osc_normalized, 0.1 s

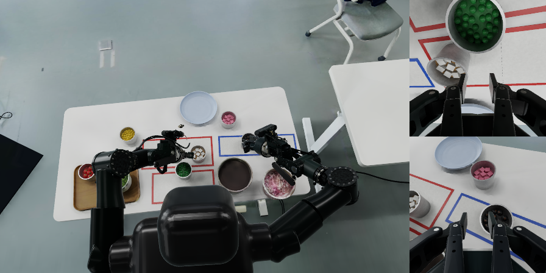R 445 -255 153, 58 33 -74, 39 -91 -11, 35. L 410 44 113, 30 -18 -94, 20 97 -12, 34. Camera -36 -47 1313, 40 -1 -91, -7 -100 -2

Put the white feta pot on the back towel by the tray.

[-0.027, 0.029, 0.011, -0.009, 0.008, 0.003, 0.19, 0.036, -0.028, -0.005, -0.001, -0.029, -0.037, 0.19]
